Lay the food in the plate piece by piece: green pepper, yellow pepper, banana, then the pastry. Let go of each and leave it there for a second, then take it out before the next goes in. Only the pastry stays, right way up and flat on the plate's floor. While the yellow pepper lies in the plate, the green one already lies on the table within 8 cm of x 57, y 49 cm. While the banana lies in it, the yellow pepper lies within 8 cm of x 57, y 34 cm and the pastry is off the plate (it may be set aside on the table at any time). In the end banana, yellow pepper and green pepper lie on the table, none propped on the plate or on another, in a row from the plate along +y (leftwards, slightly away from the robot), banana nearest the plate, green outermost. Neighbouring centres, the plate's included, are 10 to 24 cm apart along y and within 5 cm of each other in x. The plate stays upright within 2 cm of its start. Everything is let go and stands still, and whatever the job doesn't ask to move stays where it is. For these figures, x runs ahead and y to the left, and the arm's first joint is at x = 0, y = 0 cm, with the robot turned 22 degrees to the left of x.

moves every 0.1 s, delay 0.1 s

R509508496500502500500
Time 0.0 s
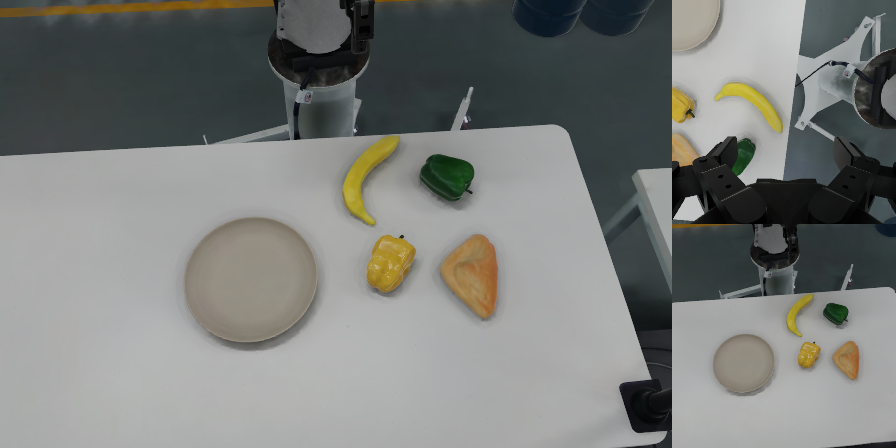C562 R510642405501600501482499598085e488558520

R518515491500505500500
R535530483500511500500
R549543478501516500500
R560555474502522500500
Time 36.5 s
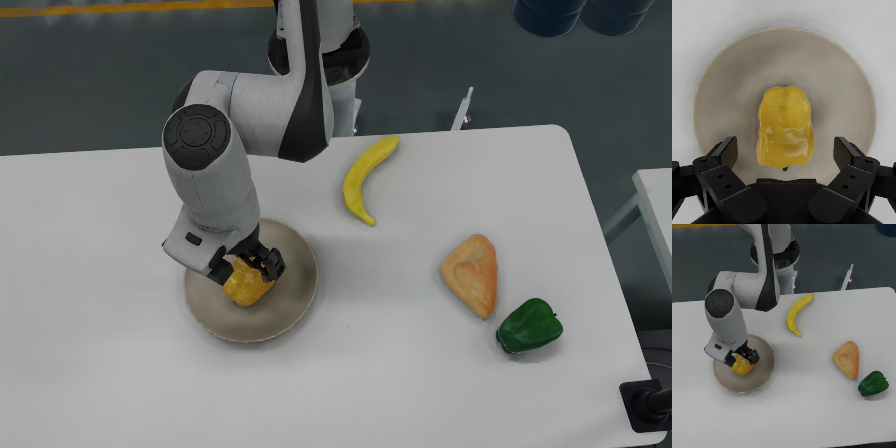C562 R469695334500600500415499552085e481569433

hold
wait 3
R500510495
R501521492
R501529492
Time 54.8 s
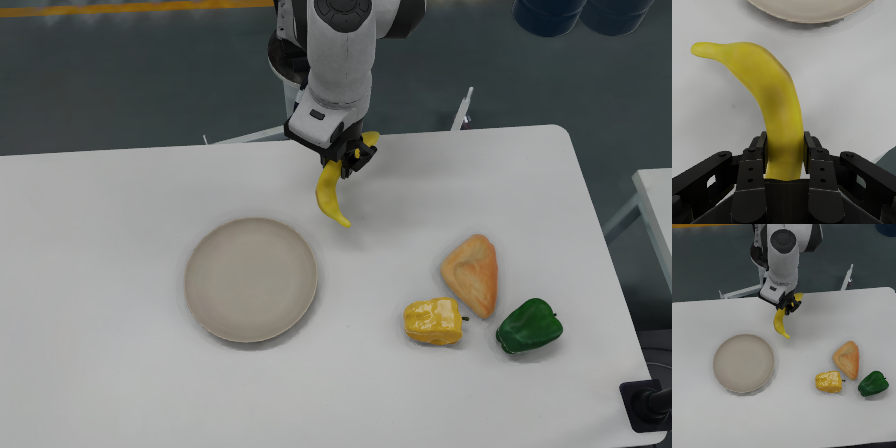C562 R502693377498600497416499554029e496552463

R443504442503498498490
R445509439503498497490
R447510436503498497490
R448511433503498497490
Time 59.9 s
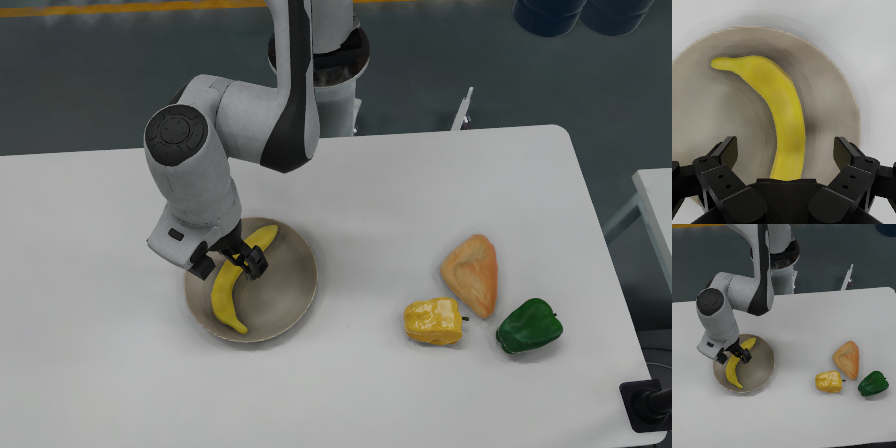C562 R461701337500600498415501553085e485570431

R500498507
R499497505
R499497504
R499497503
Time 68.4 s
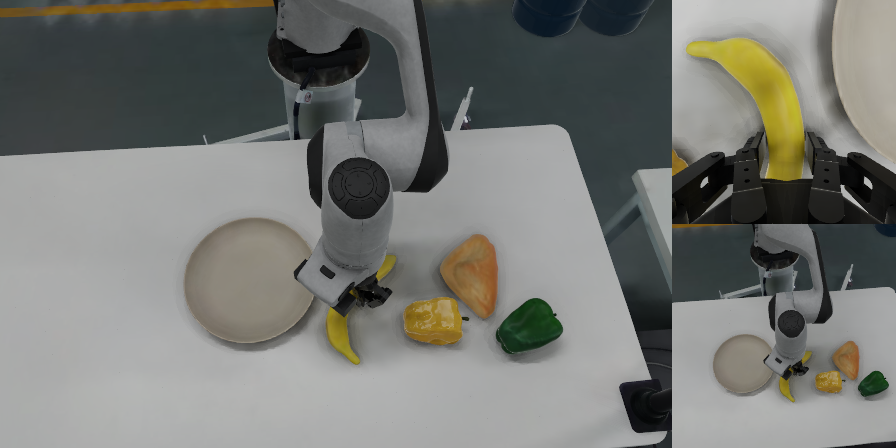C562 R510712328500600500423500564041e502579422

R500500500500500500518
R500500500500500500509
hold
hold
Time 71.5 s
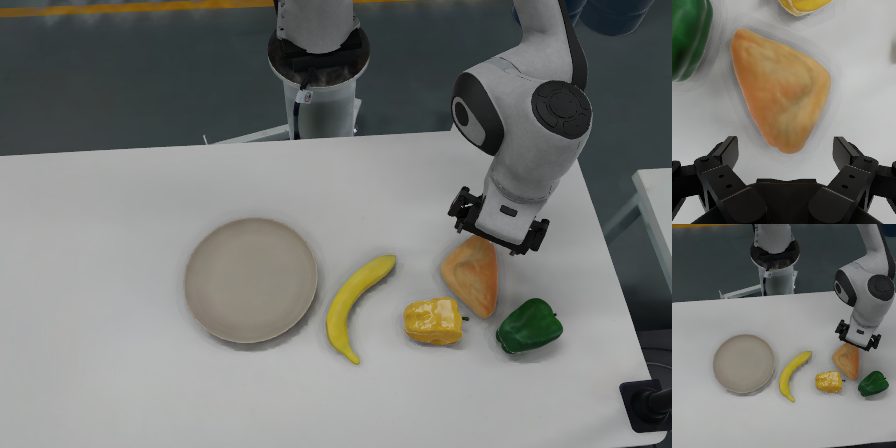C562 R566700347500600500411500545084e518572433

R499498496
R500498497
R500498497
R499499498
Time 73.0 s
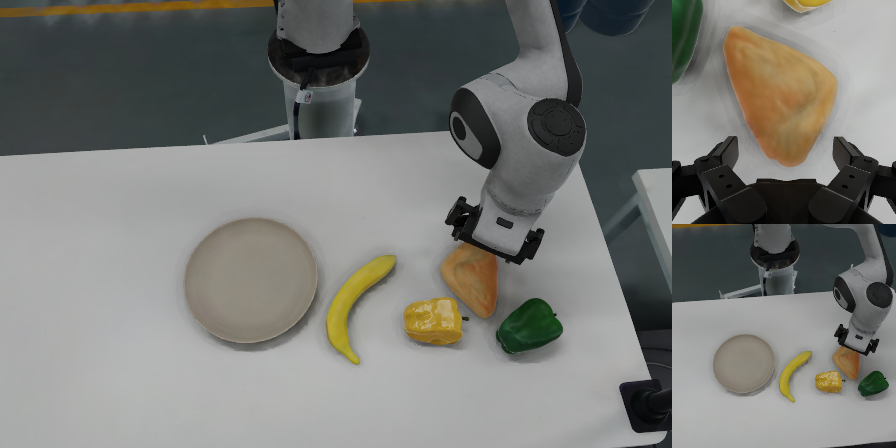C562 R566706346499600501411499545084e519576430

R501518499
R500513500
R500507500
R500503499
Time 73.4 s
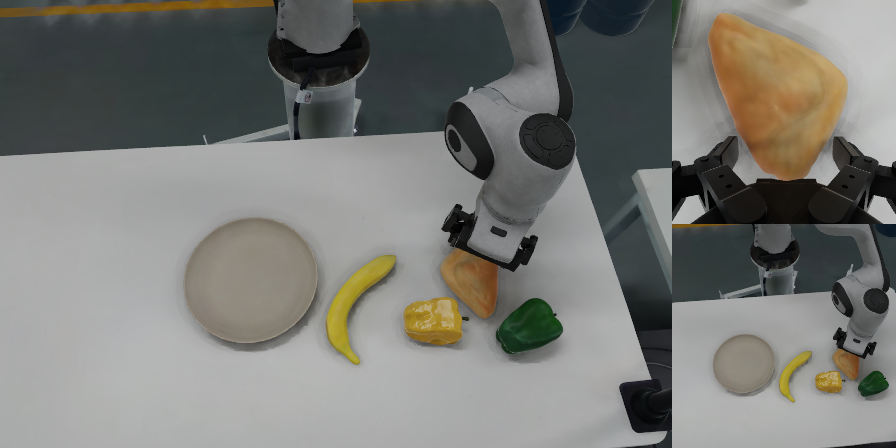C562 R566712347499600502410498544084e520579427

hold
hold
hold
hold
R500500500499500500460
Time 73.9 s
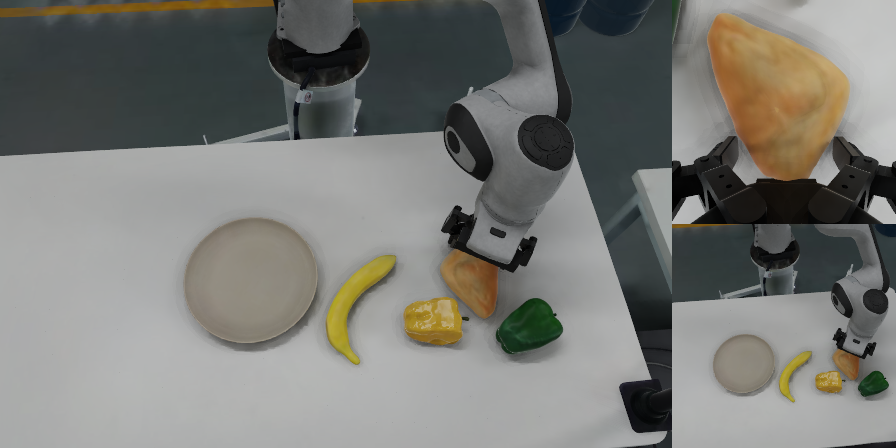C562 R566713346499600501410499545084e520579427

R500500502499500500460
R500500502499500500460
R500501503500500500460
R500501504500500500460
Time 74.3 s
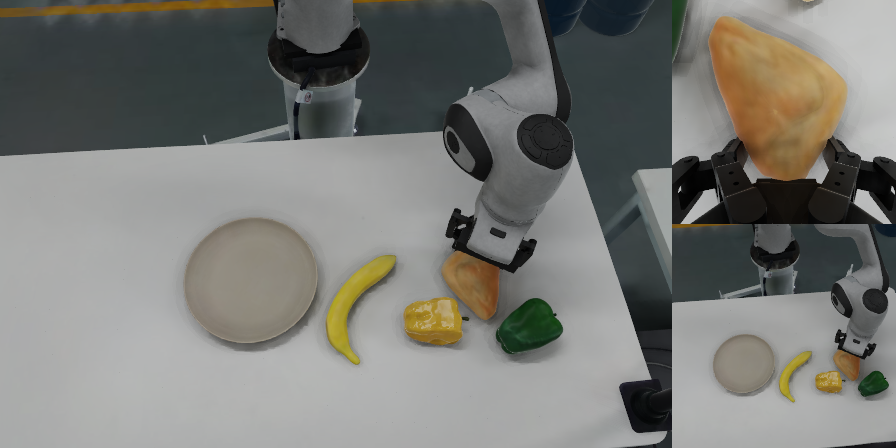C562 R566713345500600500410500544065e520579427

R499500504500500500460
R499500504500500500460
R499499503
R499499503
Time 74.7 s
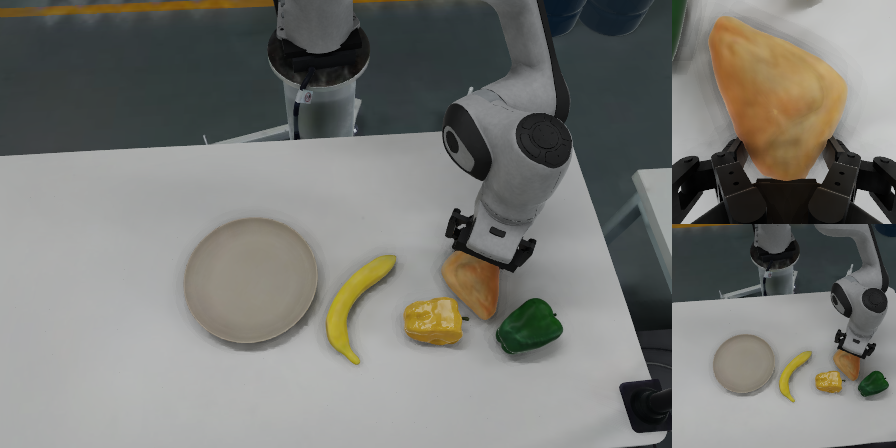C562 R566713345500600499410500544065e520579427

R499499503
R499500502
hold
hold
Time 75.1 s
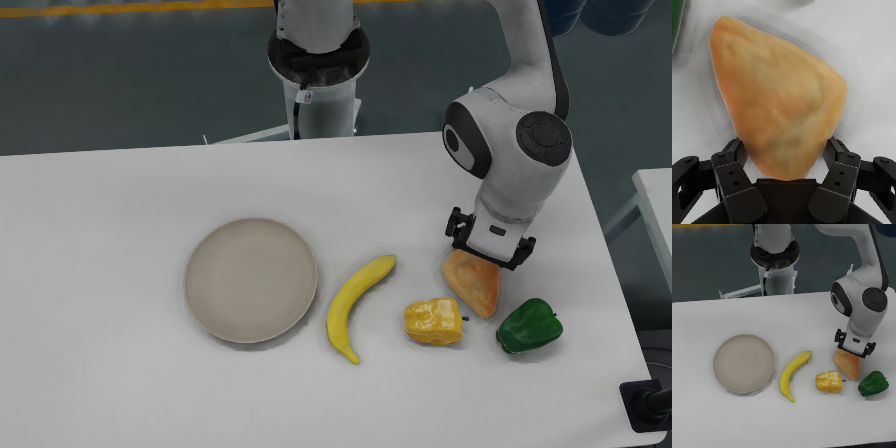C562 R566713346500600499410500544065e520578428

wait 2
R499487502
R498475503
R498452502
R499432500
R493424499
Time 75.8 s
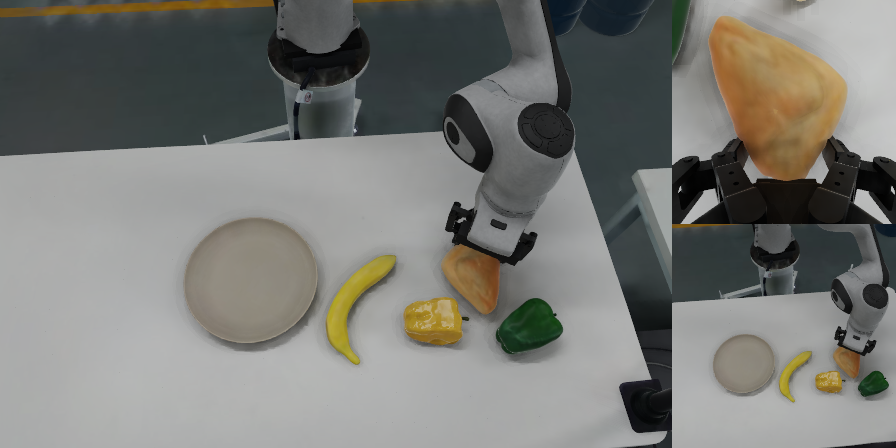C562 R565706346499600499410500544065e518574431

R486425499
R463446500
R443468502
R425486502503500498490
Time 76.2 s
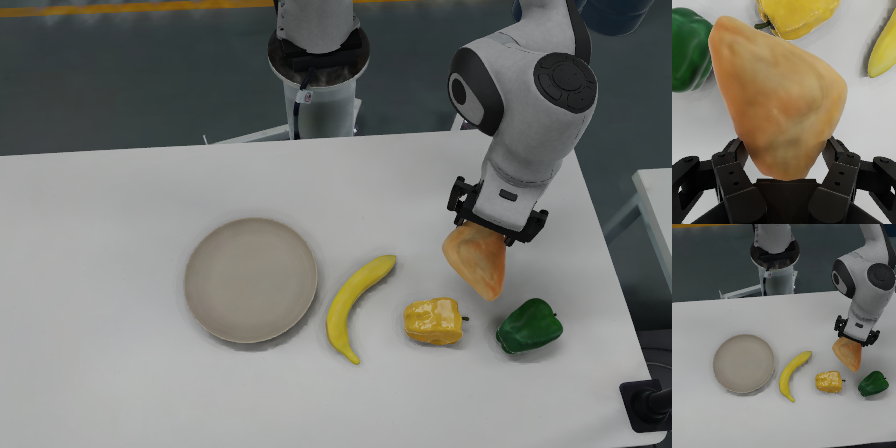C562 R560688345498600497411499545065e514567438

R415495503503500498490
R413496502502499498490
R416494500501499497490
R419493499499499496490
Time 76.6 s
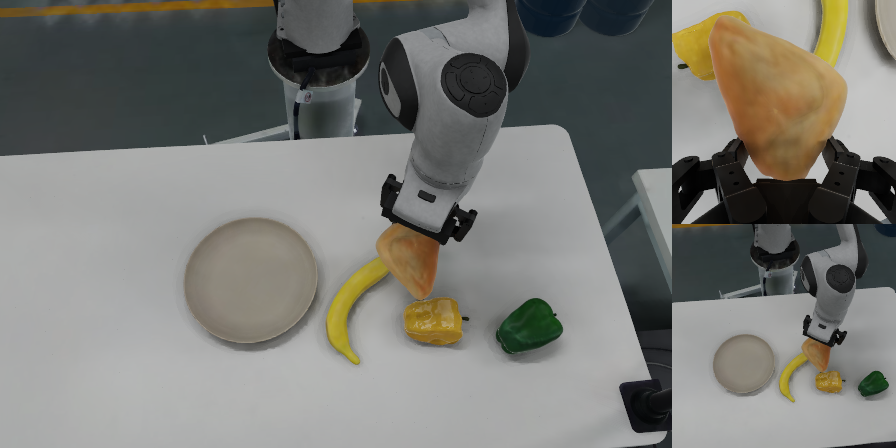C562 R532688345496600501411496546065e505563441

R420492498499499496490
R420492497499498496490
R420492496499498497490
R420493495498498497490
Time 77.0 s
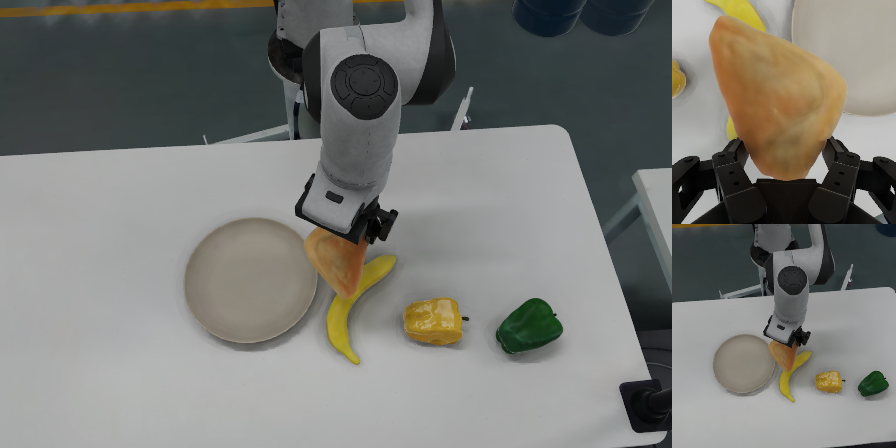C562 R505688346497600502411496546065e498561443

R421493494498498497490
R427502492498498497490
R434510490498499497490
R455528487498499497490
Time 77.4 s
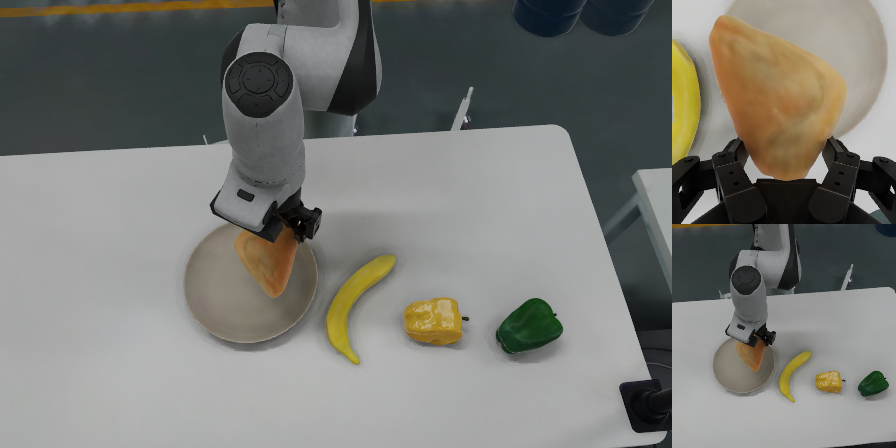C562 R479688346497600502411496546065e492561443

R473545484498498497490
R490550483498498497490
R499550483499498497490
R502540484499498497490
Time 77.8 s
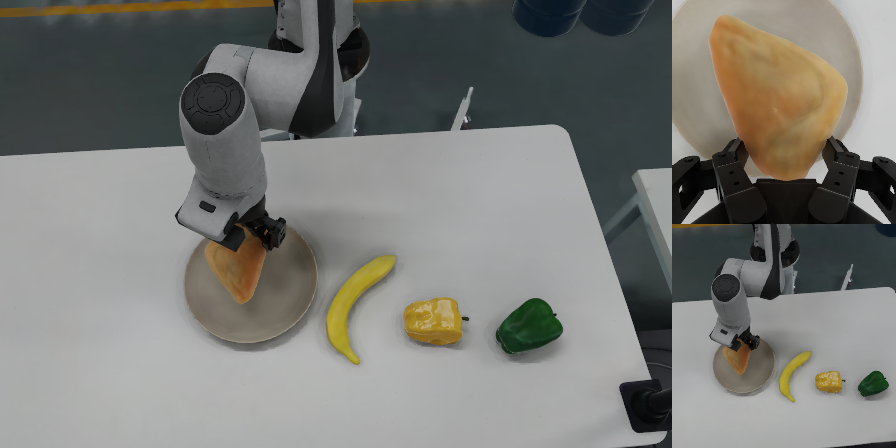C562 R469698347497600501411497546064e488564438

R503530483498499497490
R502520484498499497490
R501515486498499497490
R501508486498499497490
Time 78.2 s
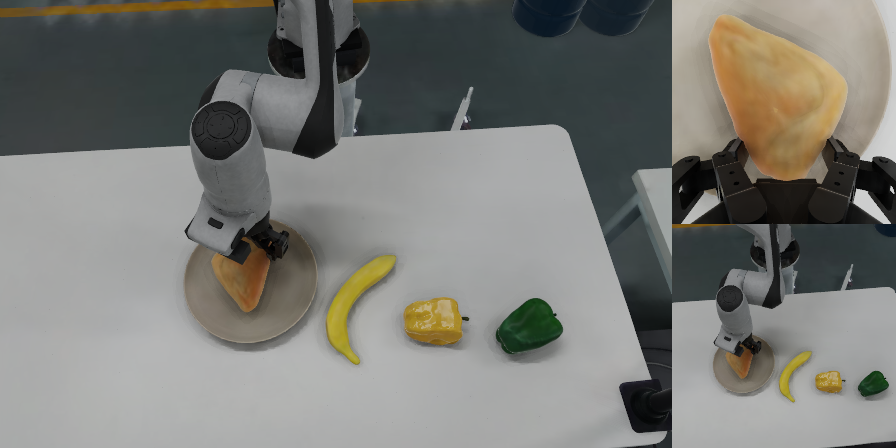C562 R469708347497600502411497545064e488568432

R501504486498499497490
R501502485498499497490
R501501485498499497490
R501501485498499497490
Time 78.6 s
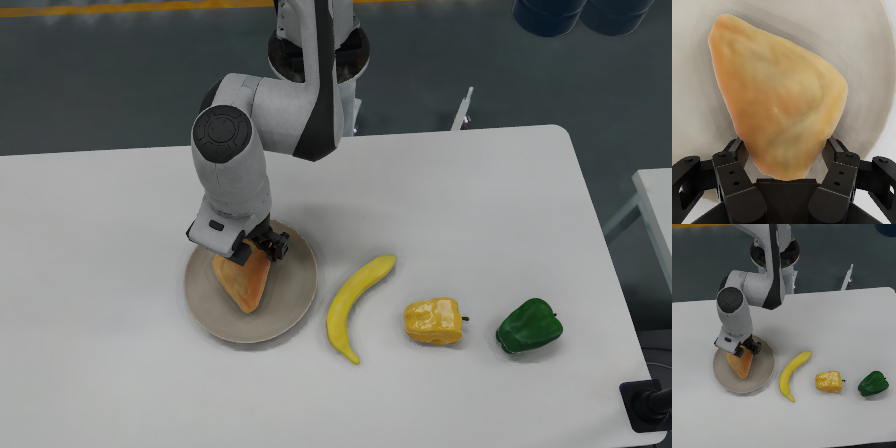C562 R469710348498600502411497545064e488569431

R501501487
R500502490
R500502495
R500501498
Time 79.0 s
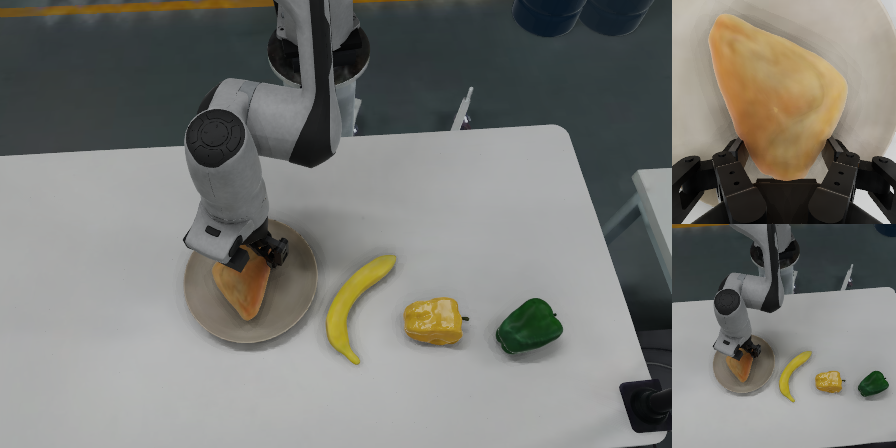C562 R469710344500600500410500545064e487570430

hold
R501499501
R501499502
R501499502
R500499502
R500499502
R500499502
R500499502
R500499502
R500499502500500500521
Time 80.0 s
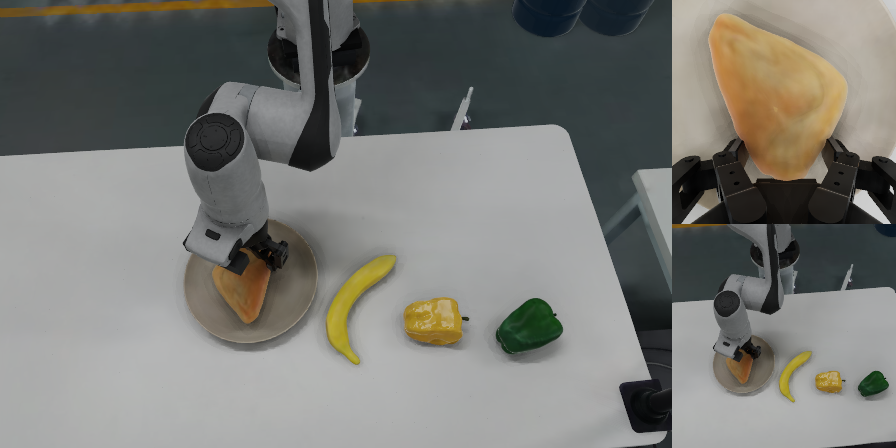C562 R469710343500600500410500544064e487571430

R500499502500500500521
R500499502500500500521
R500499502500500500514
R500499502500500500506
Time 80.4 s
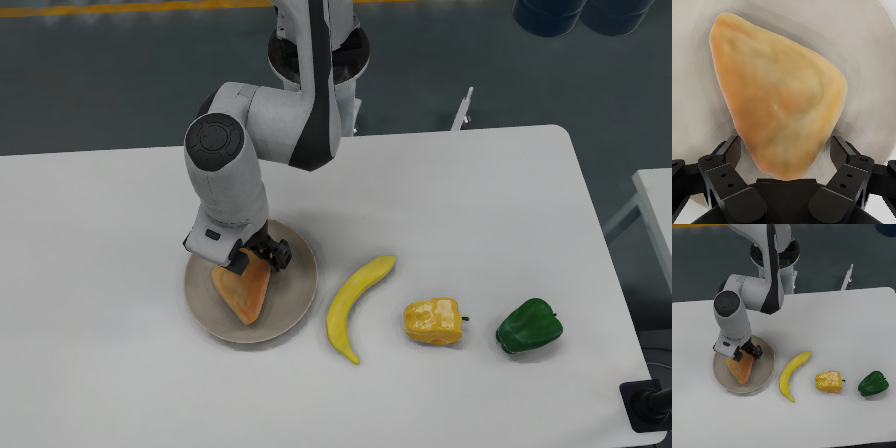C562 R469710343500600500410500544082e487571430

R500499502
R500499502
R500499502
R500499502
R500498502
R500498501
hold
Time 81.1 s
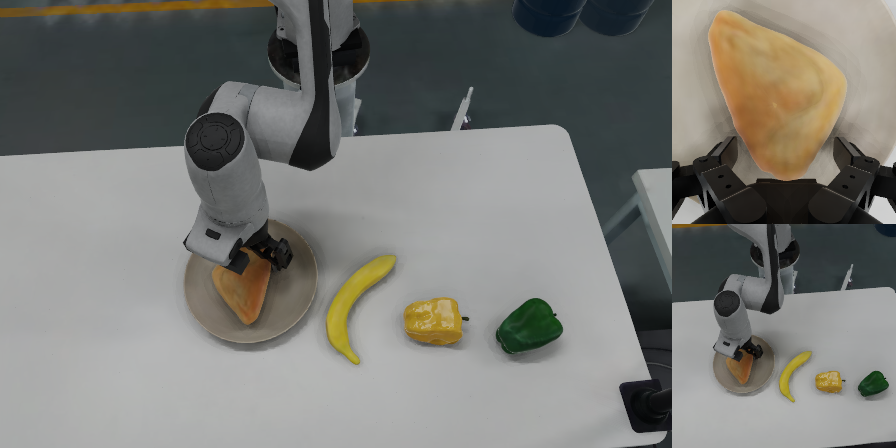C562 R469710344500600500410500544085e487571430

R500488500
R500478500
R500458501
R500442501
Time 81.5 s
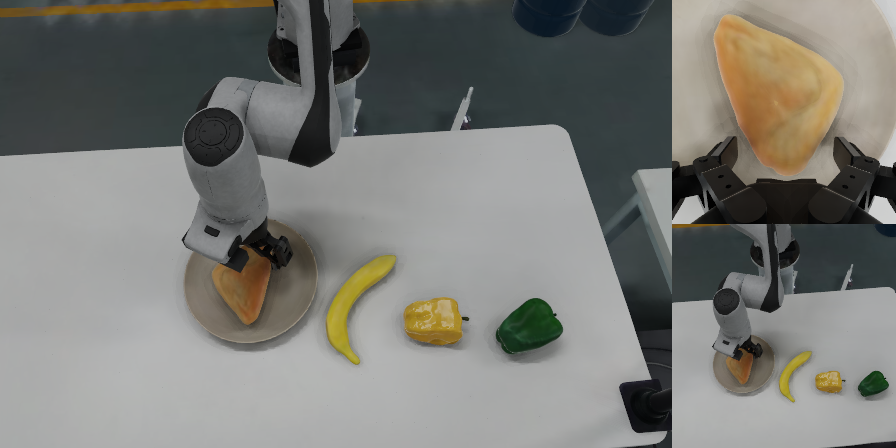C562 R469707344500600500410500544085e487569432

R499435502
R499434502
R498447503
R497460503
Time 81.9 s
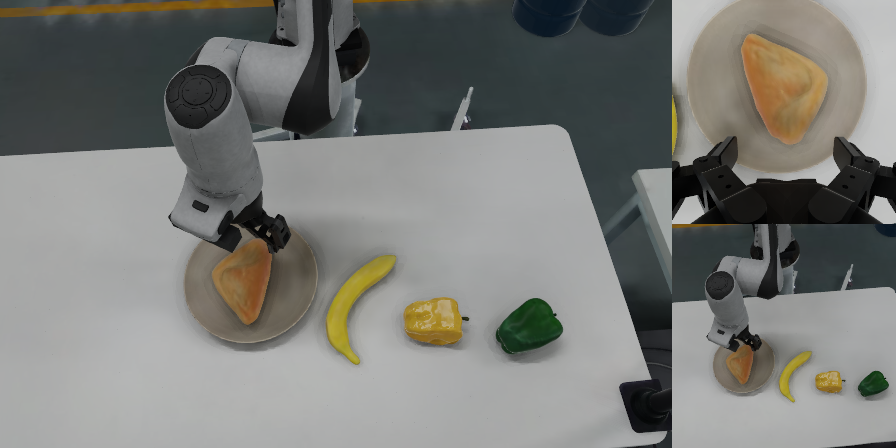C562 R470689343501600499410502544085e488562441

R497479502
R496493501
R496501500501500503500
R496504500501500503500
